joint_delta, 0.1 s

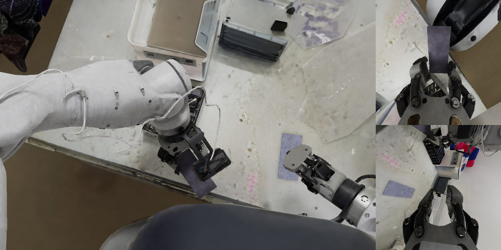R joints -104 -32 73 -111 -145 -2 -25, 322 -157 161, 47 78 -42, 30 31 90, 31. L joints 8 -75 31 -71 71 -52 10, 299 48 64, -40 -26 -88, -69 72 10, 45. Camera 182 29 1099, 19 3 -98, 14 -99 0

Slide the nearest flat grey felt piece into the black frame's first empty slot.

R505485483493486494512499 L501528484476358508383494
